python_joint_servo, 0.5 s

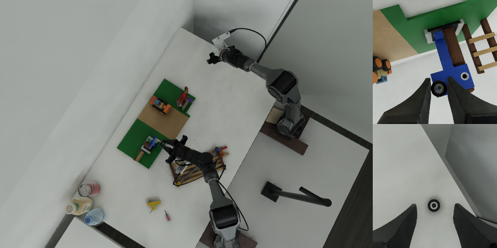R joints -14 115 -75 -15 25 27, 458 -440 54, 43 -25 -86, -50 -87 0, 44. L joints -46 114 -66 93 42 72, 442 63 105, 88 7 -48, 7 96 27, 19. Camera 291 131 1440, 8 -14 -99, -86 -50 0
right.servo_j([-0.243, 2.011, -1.307, -0.270, 0.441, 0.474])
right.gripper.move(0.044)
left.servo_j([-0.799, 1.994, -1.159, 1.616, 0.731, 1.261])
left.gripper.move(0.019)

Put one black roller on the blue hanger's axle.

left.servo_j([-0.787, 2.002, -1.176, 1.603, 0.722, 1.281])
left.gripper.move(0.000)
